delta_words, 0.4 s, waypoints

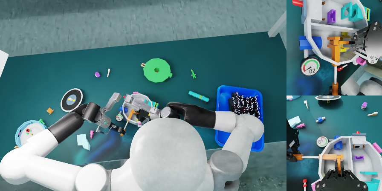R -50 1153 338, -65 71 27, 38 0 92, 7. L -130 1156 233, 47 87 -17, 80 -50 -34, 14. Camera 1260, -1 93 36, 100 1 0

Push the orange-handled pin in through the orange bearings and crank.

R right 0 tipaway 0 close 7 L right 4 away 10 close 14
